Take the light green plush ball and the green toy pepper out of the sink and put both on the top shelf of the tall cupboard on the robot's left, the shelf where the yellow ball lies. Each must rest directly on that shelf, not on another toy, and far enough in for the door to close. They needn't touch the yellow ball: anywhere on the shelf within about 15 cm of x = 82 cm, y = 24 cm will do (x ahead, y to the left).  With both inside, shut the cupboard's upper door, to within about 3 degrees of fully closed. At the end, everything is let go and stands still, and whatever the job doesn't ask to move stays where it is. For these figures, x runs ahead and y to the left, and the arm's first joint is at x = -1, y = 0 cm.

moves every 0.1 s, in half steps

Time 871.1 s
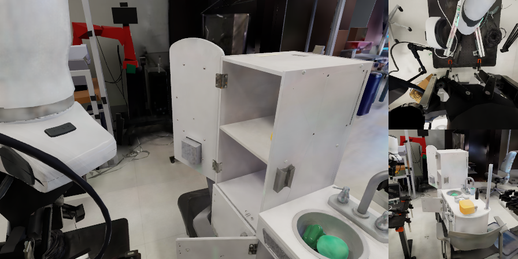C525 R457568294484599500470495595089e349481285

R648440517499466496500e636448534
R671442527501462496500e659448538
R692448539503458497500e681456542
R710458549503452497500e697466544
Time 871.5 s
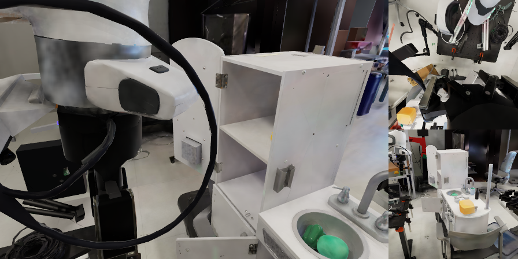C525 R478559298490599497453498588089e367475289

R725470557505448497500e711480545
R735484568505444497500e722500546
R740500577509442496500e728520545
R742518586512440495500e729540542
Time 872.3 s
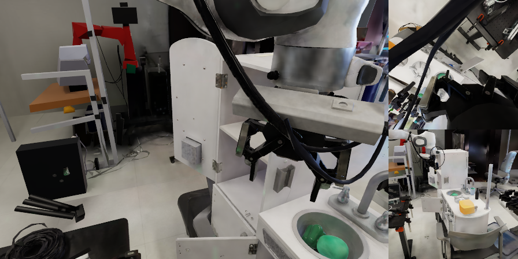C525 R536563320499600499414499551089e419481300

R699580594521446491500e680632521
R682584587523450489500e663642517
R666586579523452489500e645648512
R648586568524456487500e626648509
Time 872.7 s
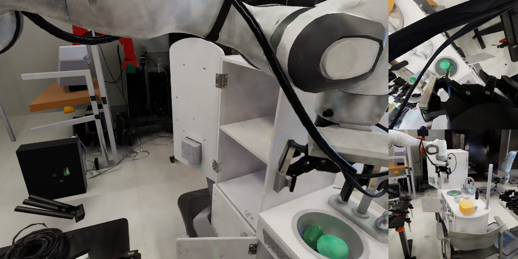C525 R562579334502600509403499525089e443500303

R632580558524462487500e606644506
R614572547522468487500e588636504
R597562539522472487500e571624504
R580550533520478486500e555608502
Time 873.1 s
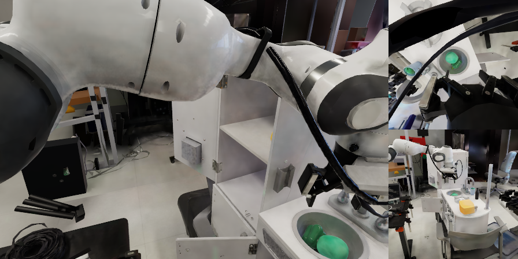C525 R575592340504599517400502509089e454516304

R566536525518482488500e541588500
R549518519513488491500e529566499
R534502513510492492500e519546499
R524492510508494494500
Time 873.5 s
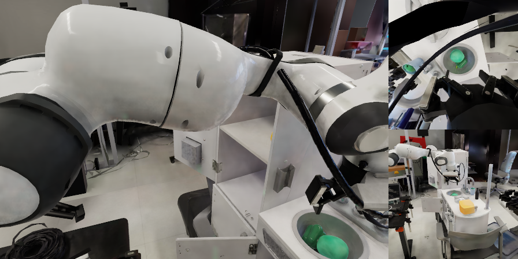C525 R580597342506598521400505504089e458524304

R517488506507496496500
R515488506505496497500
R511492505505496497500
R507496504
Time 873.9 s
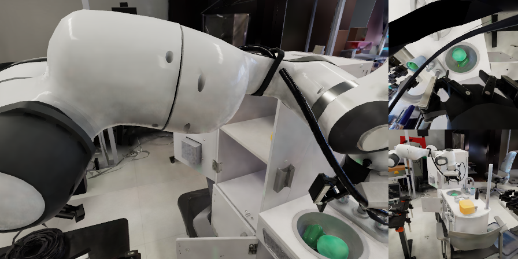C525 R582596343507597522400507503089e459526304

hold
hold
hold
R496498501
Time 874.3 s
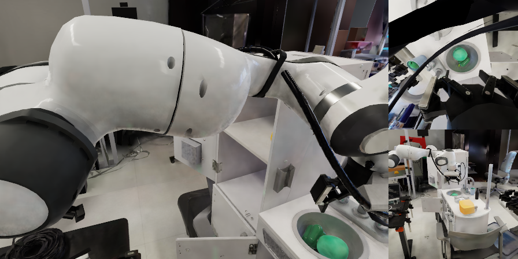C525 R583596343507597523400507503089e459527304

R496498501
R496498501
hold
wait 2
R501530496498500501500
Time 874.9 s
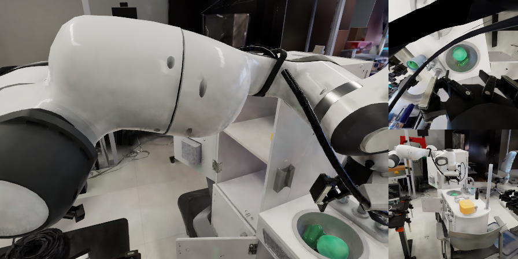C525 R582596343507597524400506502089e459527304

R502560492494498500500
R505580489492498500500
R510596486490498498492
R517600484489498493492
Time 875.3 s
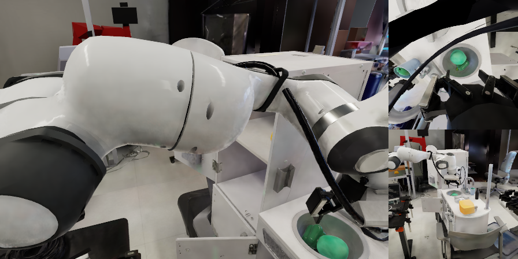C525 R581606342504597523400504501084e461531304

R520596485487498493495
R518586488487498493500
R517570492489498493500
R520554495490500491500
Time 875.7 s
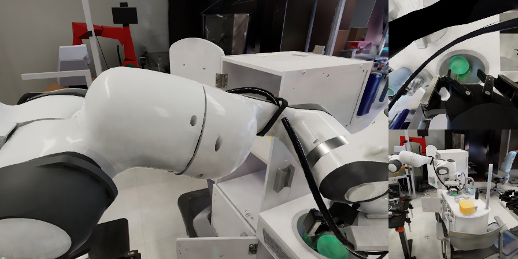C525 R581619342503598522400503501081e462537305

R522542493490500491500
R522534493490500491500
R522528493490500491500
R520522493492500492500
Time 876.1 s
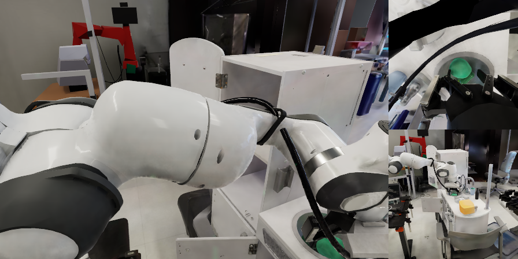C525 R582623342503598521400503501081e463540305

R520522493492500492494
R520522493492500492494
R520524493492500492495
R520524495492500492500
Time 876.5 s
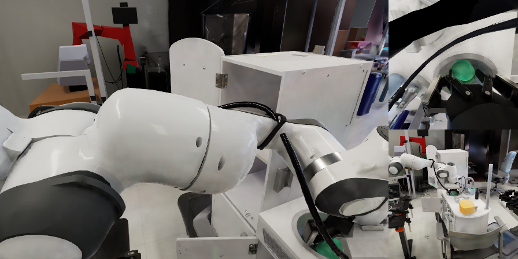C525 R582625342503598522400503501074e463541305

R518518494492500492500
R518512492492498492500
R518506492492498492500
R518504492492500492500
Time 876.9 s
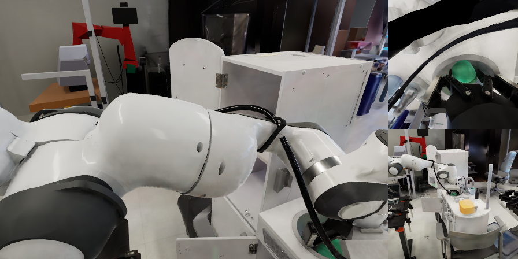C525 R582627342504598522400504501074e463543306

R517504492492500492500
R514506493492500492500
R512506495491500494460
R507506496495500497460
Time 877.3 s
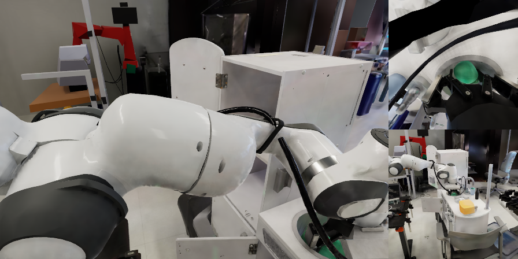C525 R584627342506598519400506500071e463543306

R503502497496502499460
R501506496498502500460
R500504498500502500460
R499502498500502500460
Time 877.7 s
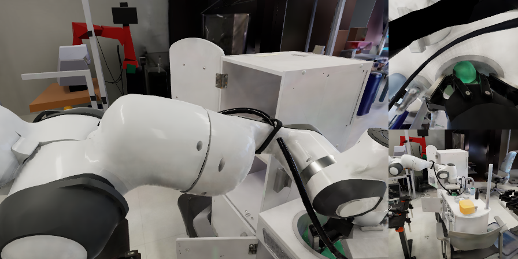C525 R585628342507598518400507499055e463544307

R499500498500502500460
hold
hold
R496500499
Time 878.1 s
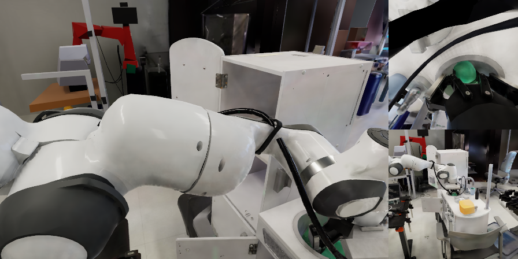C525 R585628342508598518400508500055e463543307

R496500499
R496500499
R496498499
R496498499
R494498499
R494498499
R494498499
R496498499
hold
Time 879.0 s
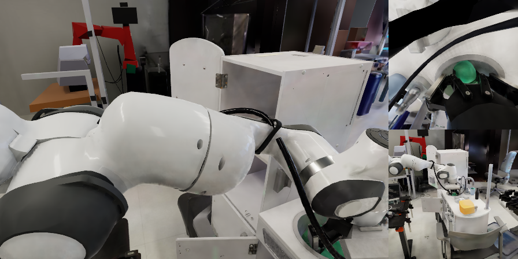C525 R585628342508598518400508500055e463542306

hold
hold
R495452495
R492406490
R482366489500504500490
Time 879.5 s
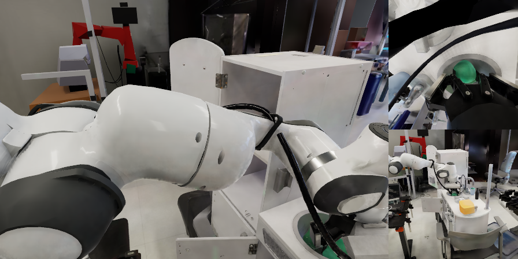C525 R585623341509598518400509501055e462538306

R469340490500508500490
R445354498500518498490
R439400503502518499490
R422420507503526495490
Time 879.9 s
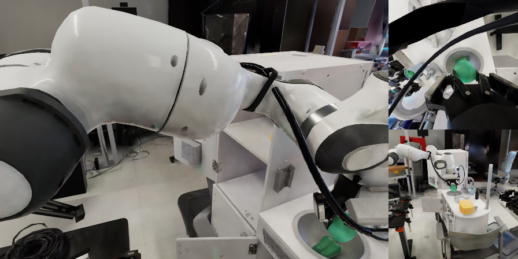C525 R583604340512598517401511507055e458523304

R411440510505534489490
R400446512508542485490
R414458507507534489490
R403460506509536490490
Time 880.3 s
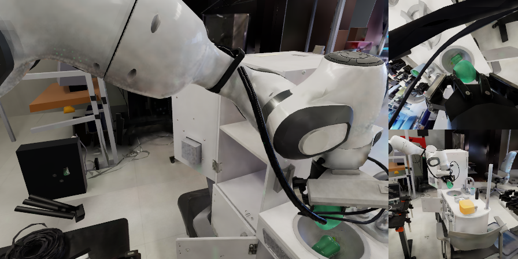C525 R572596341522596515405518525055e445503303

R407454509512538486490
R429458511510532486490
R424450514512534485490
R424444516515536483490
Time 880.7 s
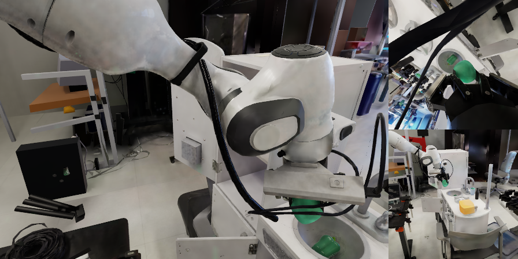C525 R561592342531594514412522542055e434491303

R440450516514530485490
R434446523517530484490
R433440526519532480490
R446446527518528484490
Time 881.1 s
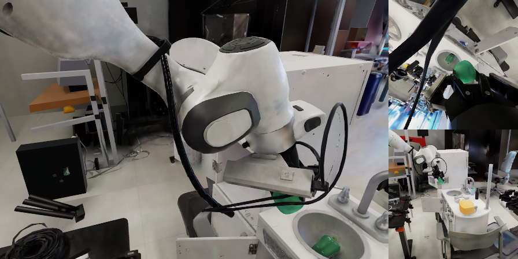C525 R551586344540590515421526556055e422484304

R441442537521526483490
R444438543523526481490
R450440543523524481490
R451440556525520482490
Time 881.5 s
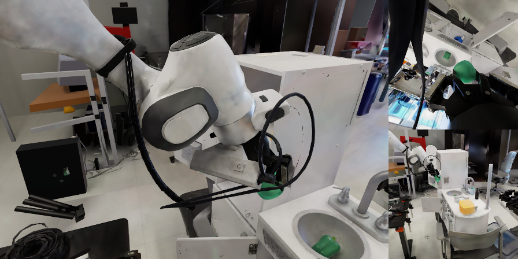C525 R542581349549585518431525568055e412479303

R453438564526518480490
R458438570528516480490
R461440579528514480490
R468440585529510483490
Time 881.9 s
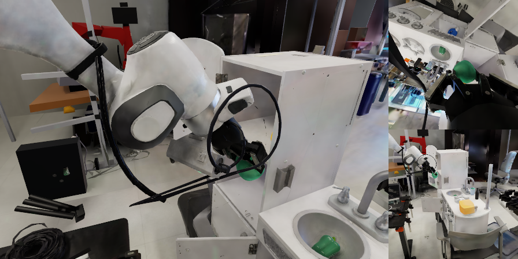C525 R534575358558578525439521576055e405476303

R473442590529508483490
R487450569522504487490
R488452571521504489490
R491450576524504487490
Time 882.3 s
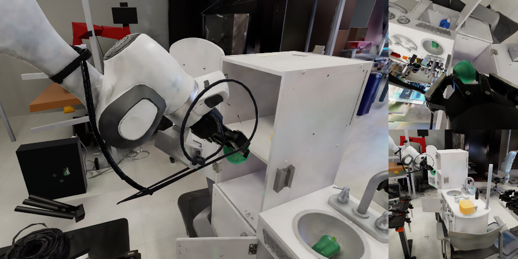C525 R528571367562572531442516580055e402475303

R489446584526504486490
R494452573521502489490
R495456567521502491490
R500458558518502492490
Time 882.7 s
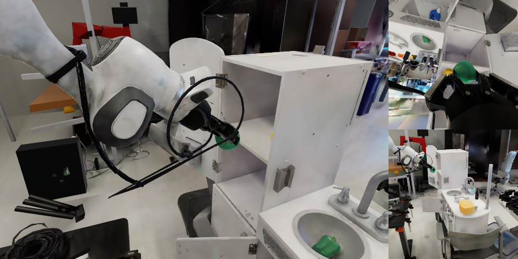C525 R524567378566565539443509582055e401475305

R503460552517502492490
R507462547516502494490
R507466547514502495490
R508468543514502495490
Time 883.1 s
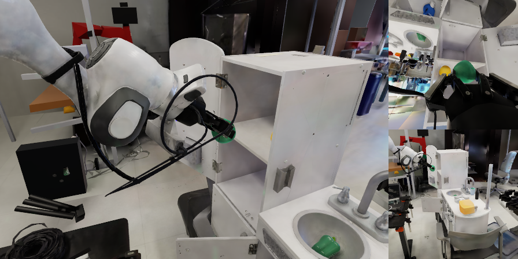C525 R522565382567561542443505582055e400475306

R510470542512502495490
R511472540511502497490
R511474540511500497490
R512474540511500497490
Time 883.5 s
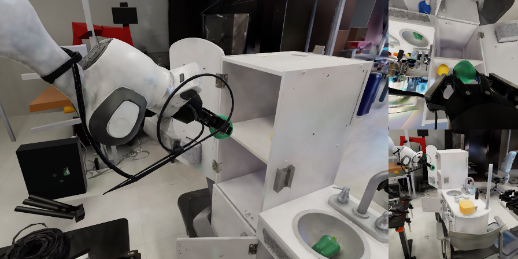C525 R521563384568559544444502583055e400475306

R514476534507500496490
R520478528505500495490
R521480524
R521480522
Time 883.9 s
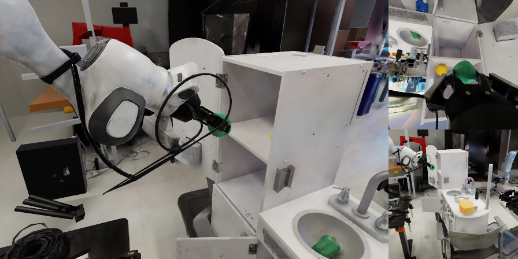C525 R520563386568558545444501583055e400475306

R521482522
R521482522
R521484522
R520488519
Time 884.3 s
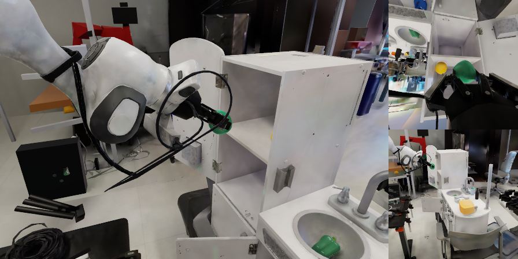C525 R521561387569556546444500583055e400476307

R517496515
R513500507
R505502503
hold
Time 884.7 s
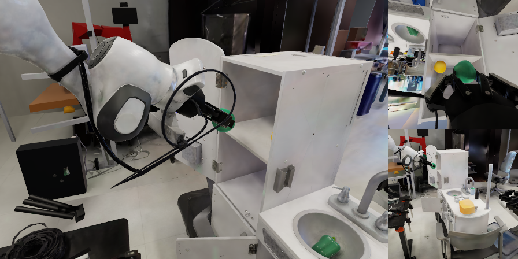C525 R523560389569556546444500583055e402476308

hold
R497498497
R497498497
R497498497
R497498497
R497498497
R497498497
R497498497
R497498497
R521504516506502500490
R543508534511502499490
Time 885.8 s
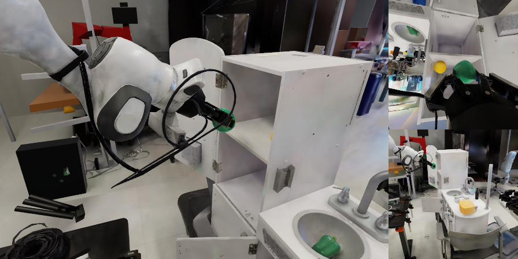C525 R523560390569555546444500583055e403477309

R565514552517504496490
R561518551515502498490
R572526557517502496490
R581528562519502497490
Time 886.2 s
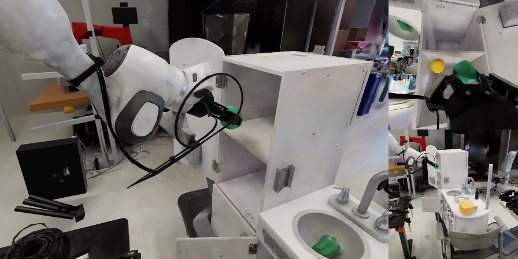C525 R529561395571552548445497584055e408479312

R589526570522504495490
R574522558517502496490
R577522561517502498490
R581522562519502499490
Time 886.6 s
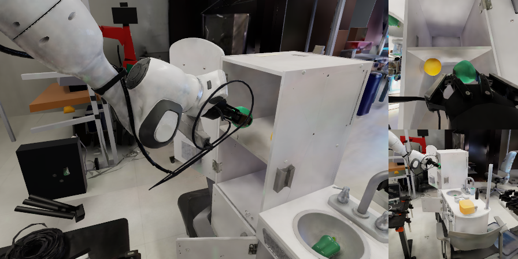C525 R539563403572547551446492584055e419486319

R589520566521502497490
R573518554517502498490
R574522552515502498490
R569520546511500499490
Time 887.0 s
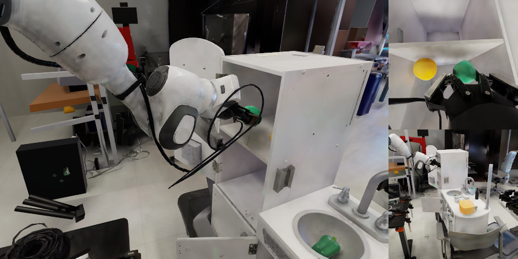C525 R548565410573543553447488584055e427492324

R565518545510500501490
R560518540508500500490
R553518534508500502490
R545518528505500503490
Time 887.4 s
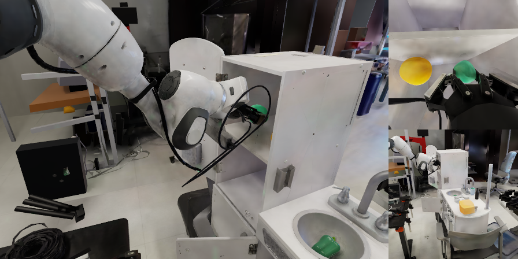C525 R554566415574540554446487584055e432497327

R538522522505500505490
R530524518
R527528515
R526530513
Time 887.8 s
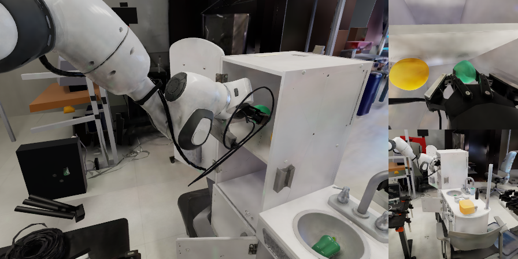C525 R557567417574540554446487583055e434500328

R526530513
R524528510
R520524509
R517520506
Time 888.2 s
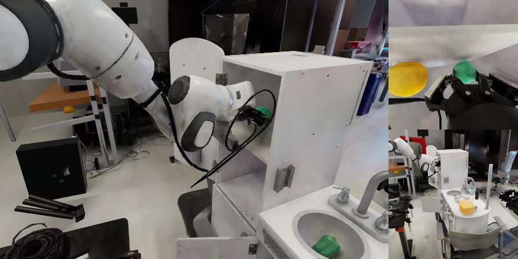C525 R558569418574540554447487583055e435502329

R515518506
R514516503
R512516503501500504519
R510514502501500502519
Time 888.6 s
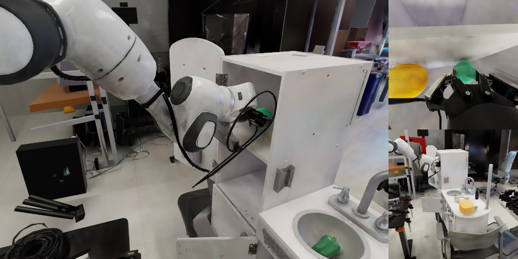C525 R559570418574541554447486584058e436503329

R508510502501500502519
R503506503501500502511
hold
hold
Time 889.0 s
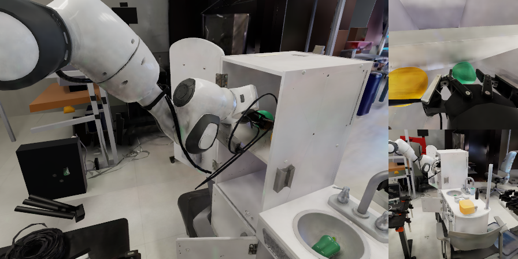C525 R560571418573541554447484584073e437504329

R496498501
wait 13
R499500496
R499498496
R499498496
R499498496
hold
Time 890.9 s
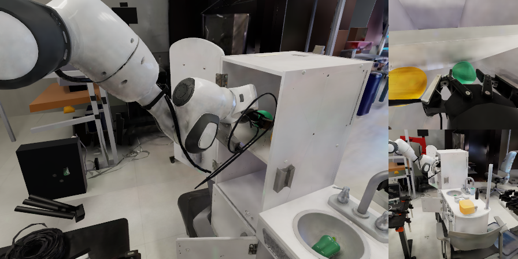C525 R560571419573541554447484583073e437504329

hold
hold
hold
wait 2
R477494484496498501500
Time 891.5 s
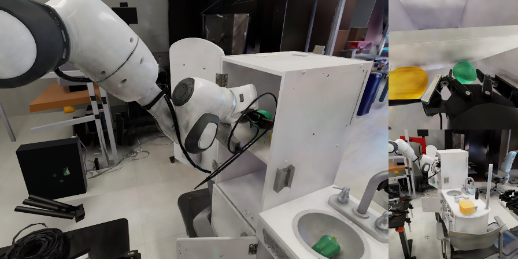C525 R560571418573541554447485584073e436503328

R453488467491498504500
R432482450488496507500
R438482453488496505500
R429480447486496507500
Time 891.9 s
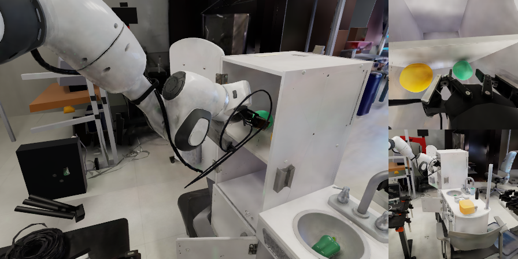C525 R554569414572544553447486584073e432498326

R424482443483494508500
R417484438482492508500
R433486448484494506500
R430484443484494506500
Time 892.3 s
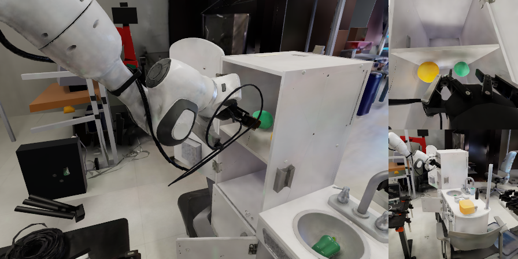C525 R543567406569551551447489584073e423488319

R428484443484492506500
R421482439482492506500
R437484449484494504500
R450488438484496506500
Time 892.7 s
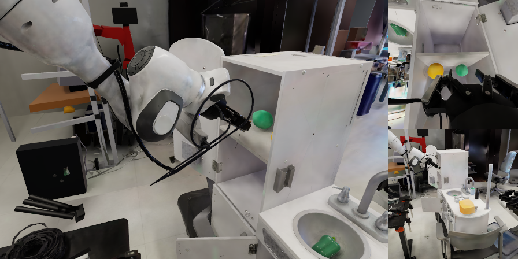C525 R535566398567557548446492584073e416482314

R460494428484498506500
R471498412482500508500
R481496429486502505500
R495498431488506505500
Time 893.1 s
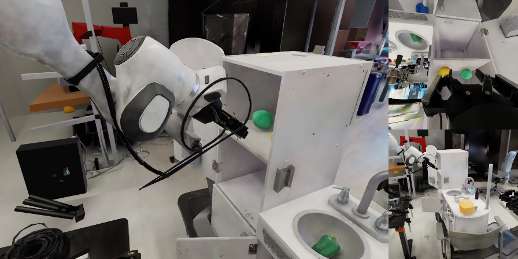C525 R531566387564564543447496585073e409478307

R505502431490508508500
R515508423487510509500
R518504438490508506500
R520502437491508504500
